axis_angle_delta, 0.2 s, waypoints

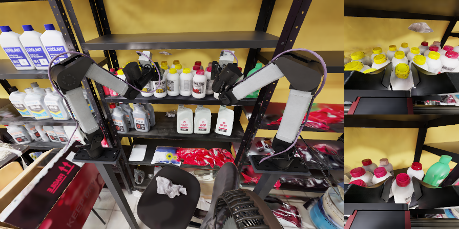R 369 -205 155, 93 -30 20, -31 -95 -1, 63. L 395 153 158, 89 -37 26, -38 -93 0, 58. Camera -416 -8 443, 80 9 -59, 9 -100 -3

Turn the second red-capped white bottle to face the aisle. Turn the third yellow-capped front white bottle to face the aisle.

right position: -0.1 -0.2 0.1; rotation: 0.03 0.06 -1.00 0.5; gripper: 6.4
left position: 0.0 -0.1 -0.2; rotation: 0.72 0.62 -0.32 0.7; gripper: 5.7
